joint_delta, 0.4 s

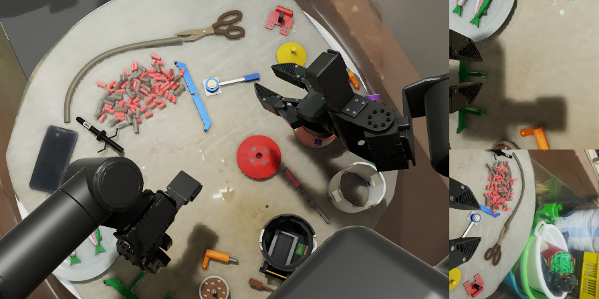R joints 31 -36 -15 -157 -67 57 -39, 366 -224 241, 80 12 -59, 15 -99 1, 40. L joints -77 24 -106 -96 125 85 54, 268 148 67, -9 27 -96, -96 -29 1, 31. Camera 182 20 1005, 17 -13 -98, -61 -79 0

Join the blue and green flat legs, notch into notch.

R505483504503492482491499 L452491427473495459462499
